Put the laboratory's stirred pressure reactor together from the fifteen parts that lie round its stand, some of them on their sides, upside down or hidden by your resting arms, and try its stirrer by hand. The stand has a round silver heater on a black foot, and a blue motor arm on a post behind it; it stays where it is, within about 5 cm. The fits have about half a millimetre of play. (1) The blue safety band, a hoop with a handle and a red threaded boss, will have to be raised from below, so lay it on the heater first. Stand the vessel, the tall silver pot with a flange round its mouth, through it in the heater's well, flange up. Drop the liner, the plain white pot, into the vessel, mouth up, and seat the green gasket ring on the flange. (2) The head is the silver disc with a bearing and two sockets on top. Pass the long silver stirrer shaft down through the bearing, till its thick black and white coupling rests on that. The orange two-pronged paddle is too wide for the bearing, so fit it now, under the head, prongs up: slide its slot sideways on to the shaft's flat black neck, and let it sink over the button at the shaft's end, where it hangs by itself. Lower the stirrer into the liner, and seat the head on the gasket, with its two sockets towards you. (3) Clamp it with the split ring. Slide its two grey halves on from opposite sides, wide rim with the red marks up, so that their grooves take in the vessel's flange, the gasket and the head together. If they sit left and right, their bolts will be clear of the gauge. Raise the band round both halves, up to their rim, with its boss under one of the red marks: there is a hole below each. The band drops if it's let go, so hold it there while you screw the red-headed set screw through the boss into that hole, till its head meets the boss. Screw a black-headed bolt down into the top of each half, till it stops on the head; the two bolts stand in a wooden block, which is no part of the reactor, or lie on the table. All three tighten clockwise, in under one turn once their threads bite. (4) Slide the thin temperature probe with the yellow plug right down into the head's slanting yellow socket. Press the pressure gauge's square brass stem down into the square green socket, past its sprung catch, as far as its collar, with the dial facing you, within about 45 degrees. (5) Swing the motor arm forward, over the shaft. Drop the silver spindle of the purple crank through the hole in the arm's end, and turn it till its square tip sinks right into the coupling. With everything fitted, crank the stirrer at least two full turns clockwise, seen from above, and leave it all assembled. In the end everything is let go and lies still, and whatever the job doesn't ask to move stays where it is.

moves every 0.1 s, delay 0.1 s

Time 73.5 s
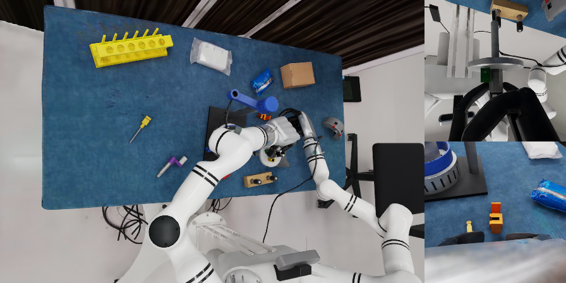C565 R675729289422557525530499595026e725655201 L635681255535553423591501542019e541642216

L502497499
L501498499
hold
hold
hold
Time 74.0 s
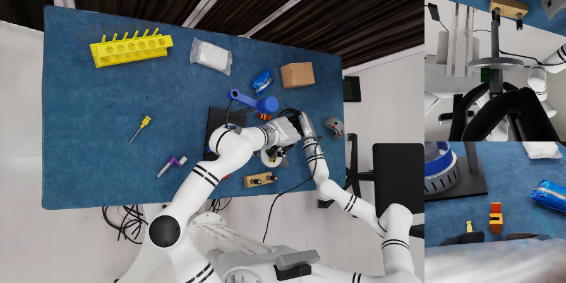C565 R675729289422557525530499595026e724656201 L635680255536552422591500542019e541642216

hold
R494505502
R489509504
R486509504
R492504502
R494503502
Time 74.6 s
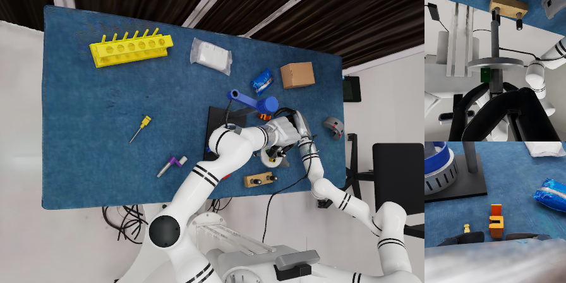C565 R671732290422557524529500596026e721658202 L635680255536552422591500542019e541642216

R495504503
R493504503
R493503502
R493503502
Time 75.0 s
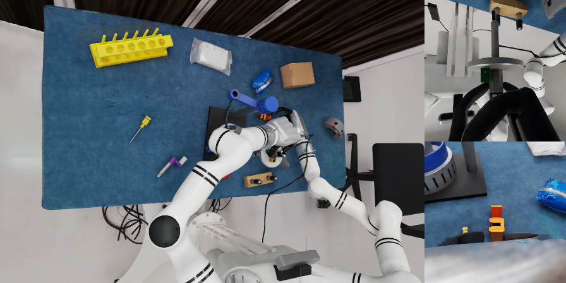C565 R669734291422557524530500596026e718660203 L635680255536552422591500542019e541642216

R494503503
R496502503500500500500
R497500502
hold
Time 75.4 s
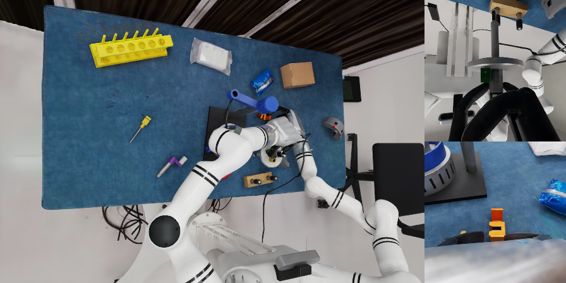C565 R667735291422557524529500596026e716660204 L635680255536552422591500542019e541642216

hold
hold
hold
R500500500500501500471
R500500500500501500471
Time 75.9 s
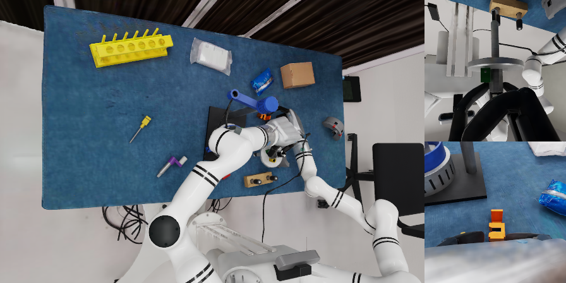C565 R667735291422558525530500595015e716660204 L635680255536552422591500542019e541642216

R500499500500500500490
R500499500500500500490
R500500500500500500490
R500492500
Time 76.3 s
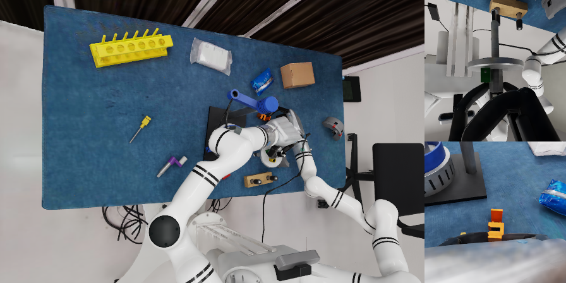C565 R667735291422557525530500595015e717660204 L635680255536552422591500542019e541642216

R501484500
R501475502
R501471502
R500480501
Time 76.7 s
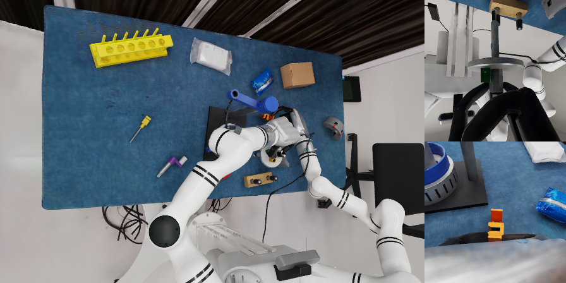C565 R667727291422558524530500595015e719657205 L635680255536552422591500542019e541642216

R501493501
hold
hold
R499490489502496502490
R496479479504492504490
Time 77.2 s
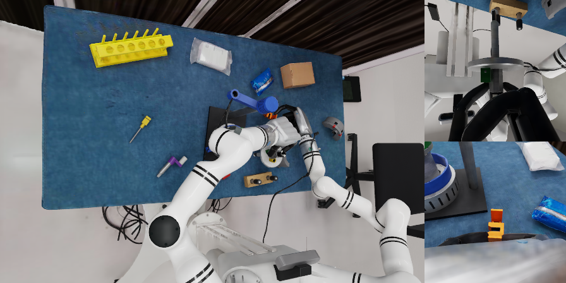C565 R666723290420556524528499596015e723653203 L635680255536552422591500542019e541642216

R495470470505488505490
R493466465506485506490
R487468466506480503490
R481474469505477500490
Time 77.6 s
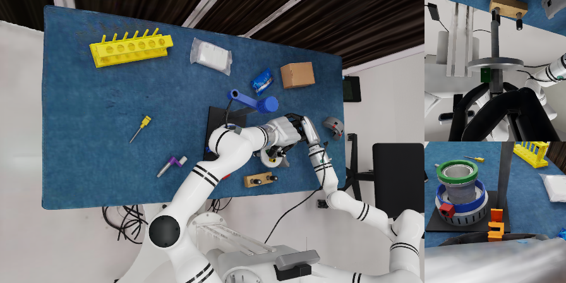C565 R662709278412547510507492599015e733648196 L635680255536552422591500542019e541642216

R474478474504474498490
R471482478503473497490
R469489485502473495490
R469495491501474493490e488471537
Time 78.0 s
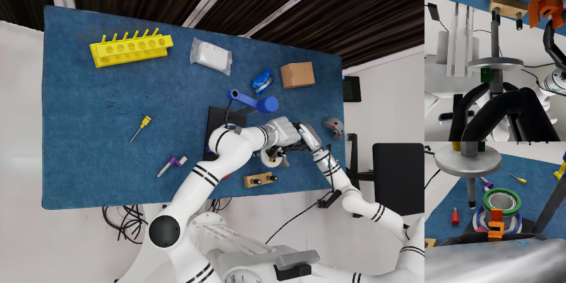C565 R649701267415547478469489595015e735639198 L635680255536552422591500542019e541642216

R468501496500475490490e475462553
R468505499500475489490
R474505499500479492490
R480505498500482493490
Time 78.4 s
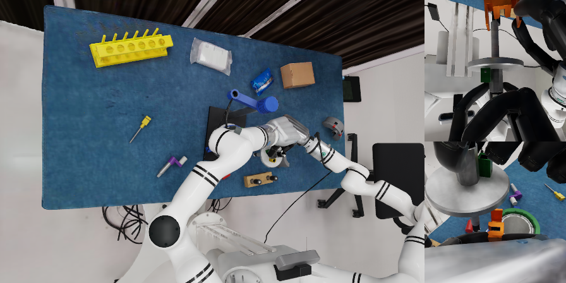C565 R636701266431553451440495580015e726628213 L635680255536552422591500542019e541642216

R492504494500490495490
R501502492501495497490
R505502492
R505501495
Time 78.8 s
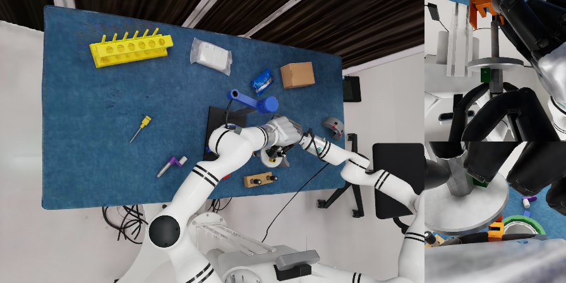C565 R634702263439556445432499573015e719623219 L635680255536552422591500542019e541642216

R503501497
R502501500
hold
hold
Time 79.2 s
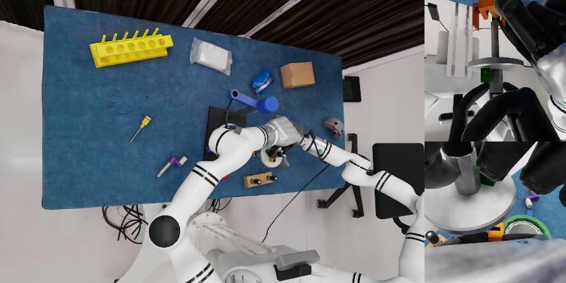C565 R635702263439556445432499574015e720623219 L635680255536552422591500542019e541642216

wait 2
R499500499500499501490
R498501499499499502490
R501501497
R503501495
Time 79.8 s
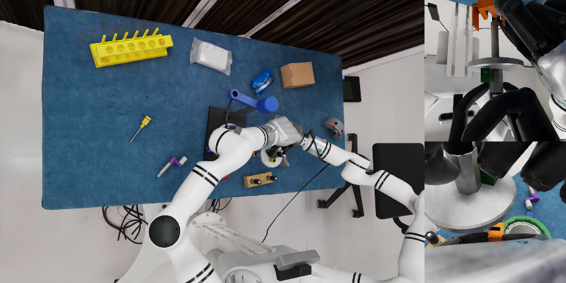C565 R635703262438555443432498573015e720624219 L635680255536552422591500542019e541642216

R503500496
R504500496
R505500495
R504499496
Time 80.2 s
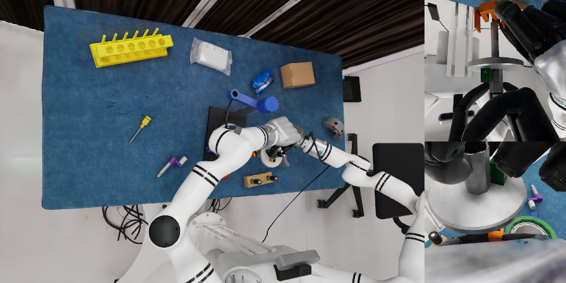C565 R636703260438555443432498573015e721623218 L635680255536552422591500542019e541642216

R503499496
R503499495
R503499496
R503498496
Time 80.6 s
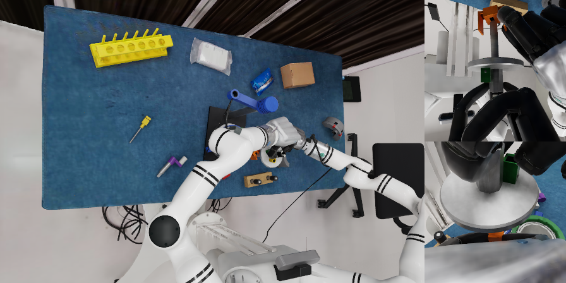C565 R638703258438555443432499573015e722623217 L635680255536552422591500542019e541642216

R503498495
R503499497
R501499499
hold
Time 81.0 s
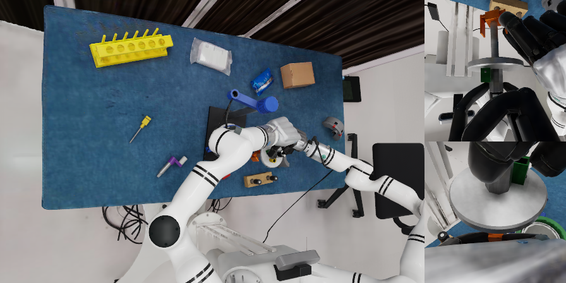C565 R639703257438555443432498573015e724623216 L635680255536552422591500542019e541642216

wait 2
R500501499
R500503499499501500490
R500505500
R500506500498501499490
R500504500
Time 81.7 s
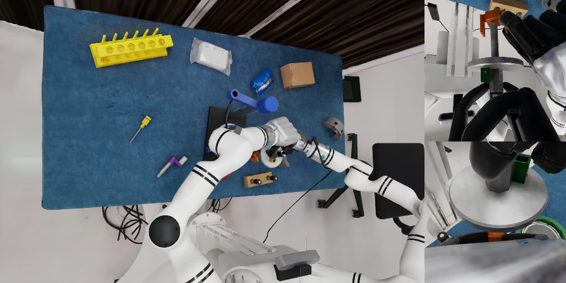C565 R639704257438554443432499574015e724623216 L635680255536552422591500542019e541642216

R500502500
hold
hold
R500501500500500500523
R500501500500500500523
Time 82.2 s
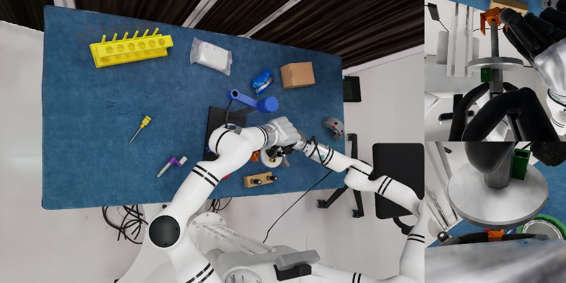C565 R639704257438554443433500574015e723624216 L635680255536552422591500542019e541642216

R500501500500500500513
R500500500500500500505
hold
hold
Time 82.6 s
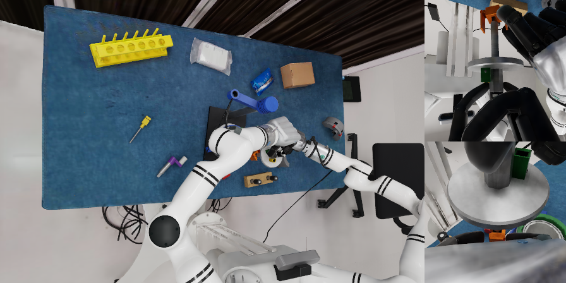C565 R639704257438554443433500574027e723623216 L635680255536552422591500542019e540642216

hold
R505496504
R509493508
R518492513502501499500 L501496502500494499490
R523493513502502499500 L501493505500488499490
R536504511504507499500 L499491509502484499490
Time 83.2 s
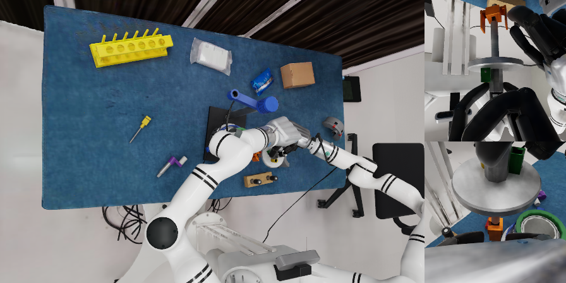C565 R644701261437554444433500575027e725622214 L636678255543550425587499550019e537641214

R547515508506510498500 L498490511502482499490
R554522504505513499500 L497491510503484499490
R554522505507514500500 L496493509504486501490
R554524504507514500500 L495496508503487501490
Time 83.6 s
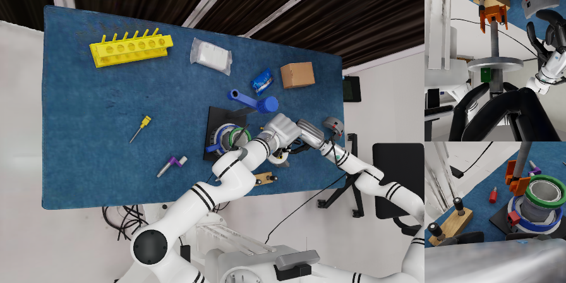C565 R665709264431561461446493584027e732627206 L636675258563546438571499571019e530637211

R552523503506514500500 L493498507506489502490e493505493
R547520503506512500500 L490501507505486503490
R543519503505511500500 L488502508503482502490
R534515503505509499500 L488501509502479501490
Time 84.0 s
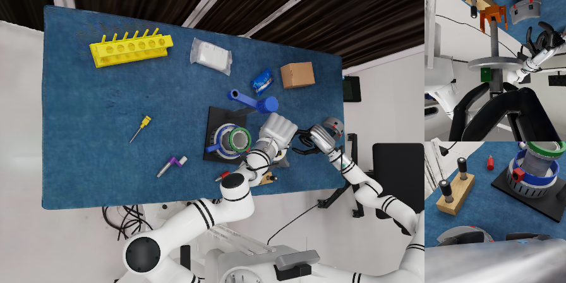C565 R685718266426564478461486591027e737636197 L632674261574550454554498584019e529640208

R527513502504507499500 L488500509501478501490
R516507501503504500500 L488499508501478501490
R510504501501503500500 L488499508501478501490
R504501501 L489499508501478501490
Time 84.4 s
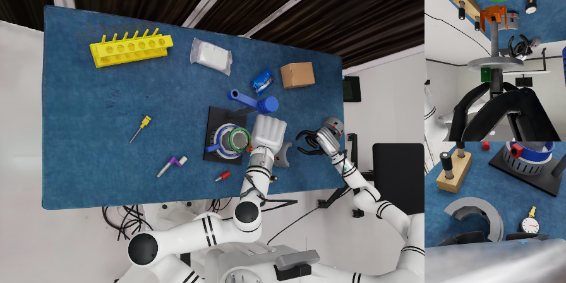C565 R692722267426566486467483593027e738641193 L627674264584550480524499597019e536653207

R502500501 L490499507501479501490
L492500505501482501490e527504513
L494501505501485501490e523499513
L496506503501491501490
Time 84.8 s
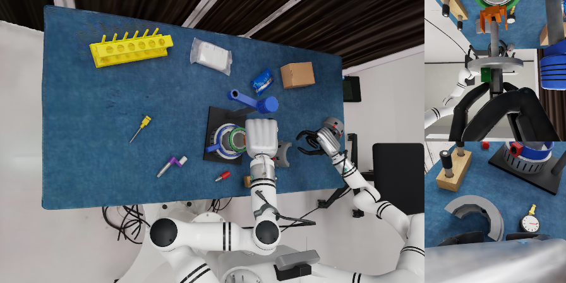C565 R693722267426566486467483593027e738642193 L623675266586551503498499600019e546657210

L498510502501496500490
L499508501
L499504502e497496502
Le498494504
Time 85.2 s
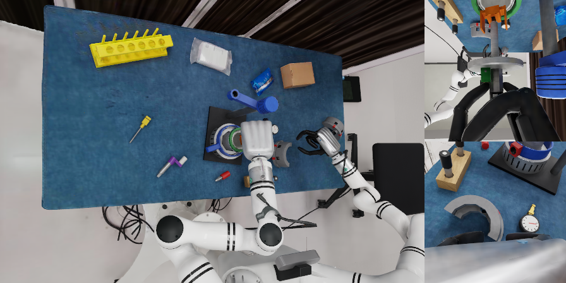C565 R693722267426566486468482593027e738642193 L623679266586550506494499600019e548658210

hold
L501498501
L501498501
hold
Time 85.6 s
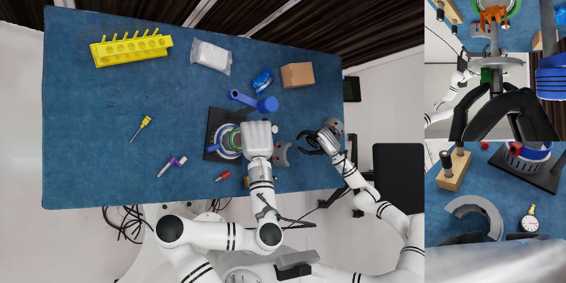C565 R693722267426566486468482593027e738642193 L622679267586551506494499600019e547657211

hold
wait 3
L500503500
L499506500500499501490
L499514500
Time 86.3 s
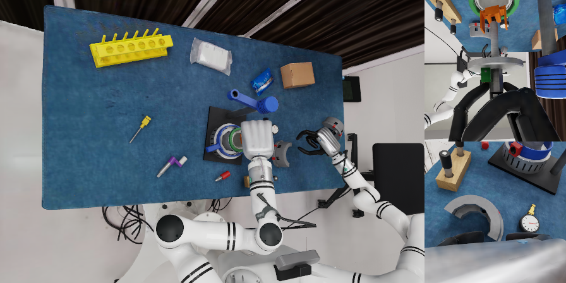C565 R693722267426566486468482593027e738642193 L622679267585552507494498600019e547658210

L499520500
L499525499e493502495
L499526499e493500496
L498526500
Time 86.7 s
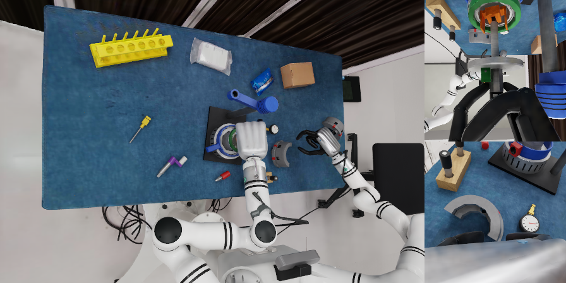C565 R693722267426566486468482593027e738642193 L623688267586551507493498600019e546660208

L498525500
L500523499
L500520499e498501498
L500516499e499498502
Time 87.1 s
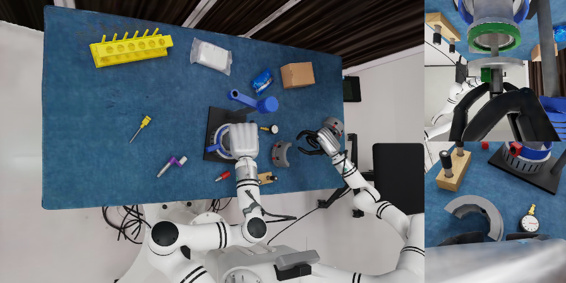C565 R693722267426566486468482593027e738642193 L623697267586551507493498600019e544661206

L499513500
L500508500
L500505500
L499503499
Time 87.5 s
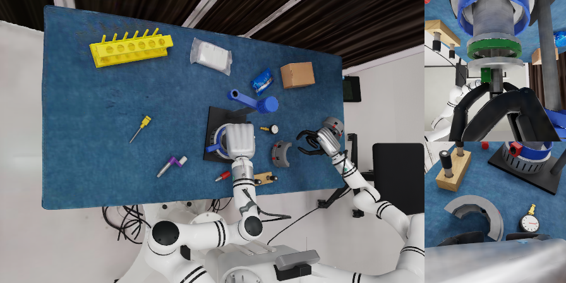C565 R693722267426566486468482593027e738642193 L622701267585552507493498600019e544661206

Le500497503
Le500497503
hold
hold
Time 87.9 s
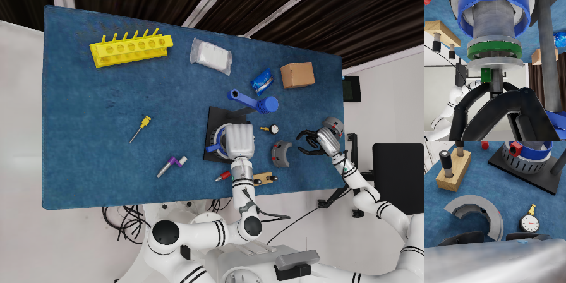C565 R693722267426566486468482593027e738642193 L622701267585552507493498600019e544660206

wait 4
L500501501
L500502501501500501490
L500504501
L501505500
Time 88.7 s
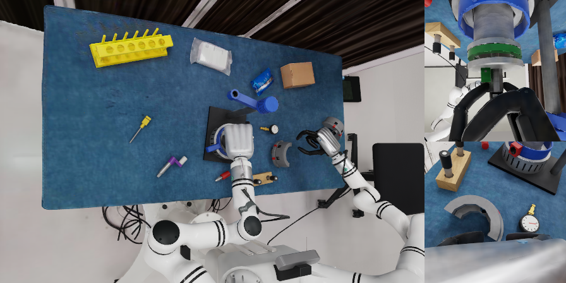C565 R693722267426566486468482593027e738642193 L622702267585553507493498600019e544660206

L501503500e499496504
L500504500e499495504
L499505501
L499503501
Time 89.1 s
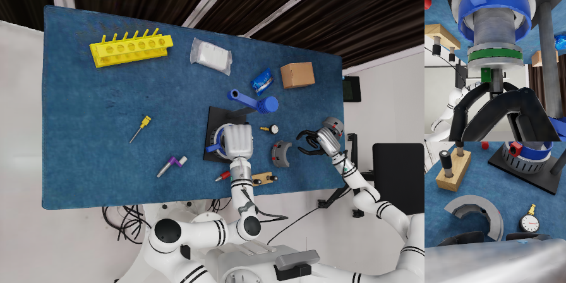C565 R693722267426566486468482593027e738642193 L622703267585552507493497600019e544660207

L500503500
L500500500
hold
hold
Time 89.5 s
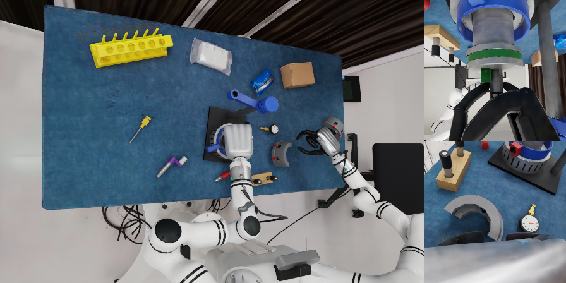C565 R693722267426566486468482593027e738642193 L622703267585552507493497600019e544660207

hold
hold
R494506499
R489510498
R487511497
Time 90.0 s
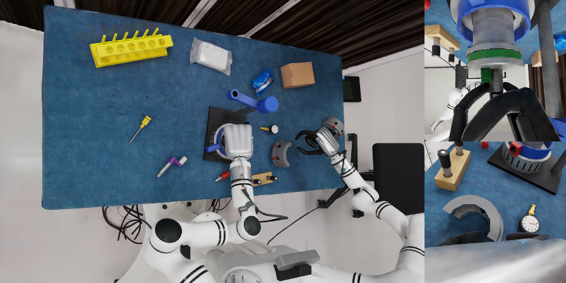C565 R691724266426566486467482593027e737643193 L622703267585552507493497600019e544660207

R493506499
R494504500
R495505500
R494505499
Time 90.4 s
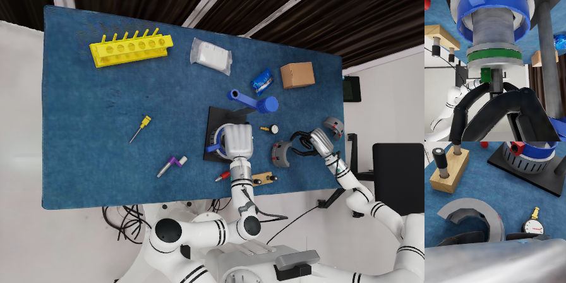C565 R688726266426565486468482593027e736645193 L622703267585552507493497600019e544660207

R494505499
R495505500
R494505499499501500500
R496504500
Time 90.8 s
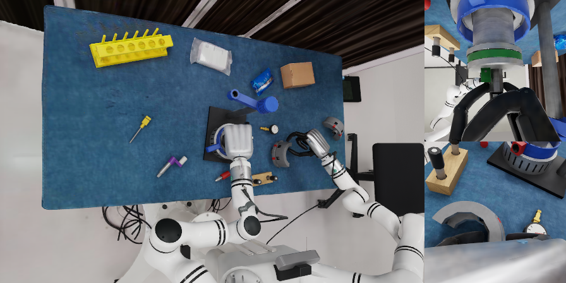C565 R685728266426566487468483593027e735647193 L622703267585552507493497600019e544660207

R498502500
hold
hold
hold
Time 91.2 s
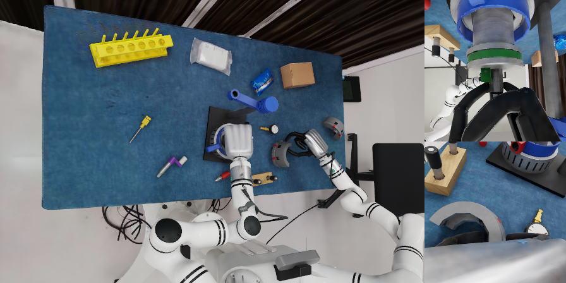C565 R685729266426565487468483593027e735648193 L622703267585552507493497600019e544660207

hold
R500499500501500500470
R500500500500500500470
R500500500500500500490
R500500500500500499489
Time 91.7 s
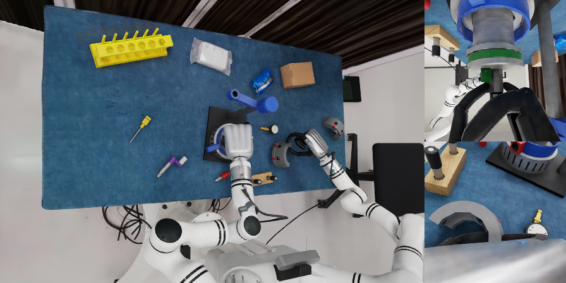C565 R685729266425565487469483593015e735647193 L622703267585552507493497600019e544660207

R500500500500500499489
R500492500
R500484500
R501474501
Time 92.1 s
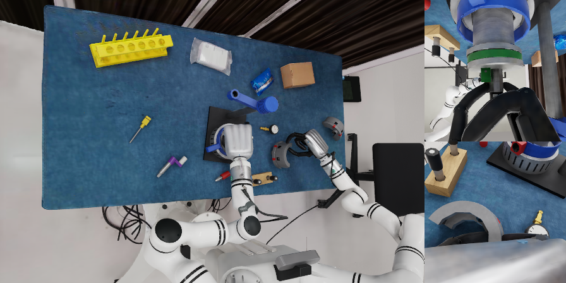C565 R684726265426566486468484593015e737645192 L622703267585552507493497600019e544660207

R501471500
R501481501
R501493501
hold
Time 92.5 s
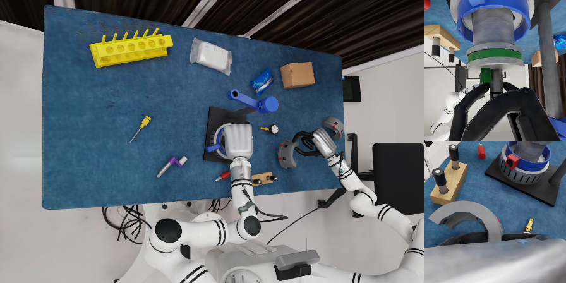C565 R685719265426566487468484593015e740639191 L622703267585552507493497600019e544660207

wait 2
L500500500500500499523
L500500500500500499523
L500500500500500500516
L500500500501500500505
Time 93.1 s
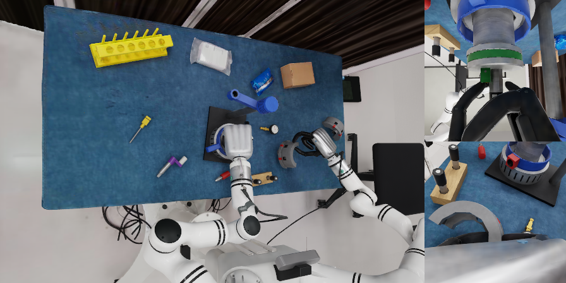C565 R685719265426566487468483593016e740639191 L622703267585552507493497600030e544660207

hold
hold
hold
L495496500
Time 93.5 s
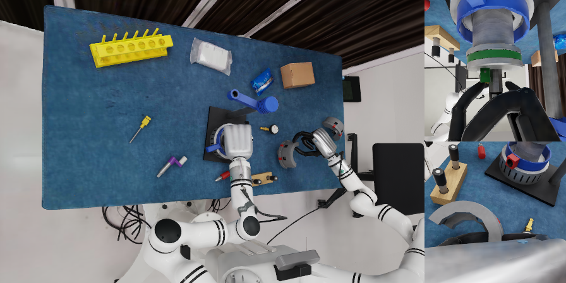C565 R685719265426566487468483593016e740639191 L622703267585552508493497600031e543659207

L489492499
L483486499498500499500
L481481498496499498500
L485474495491498493500
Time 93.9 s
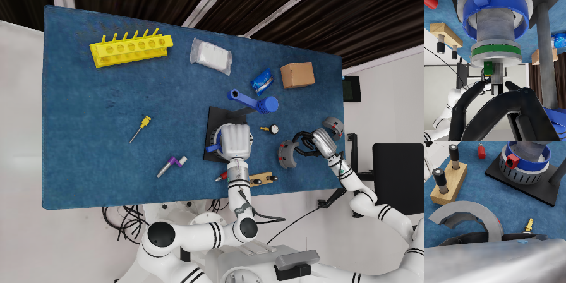C565 R685719265426566487468483593016e740639191 L617698266586551506493500600031e538655206

L490470490486498489500
L493479488482498486500
L495489487479498484500
L496498485477497483500e476478489
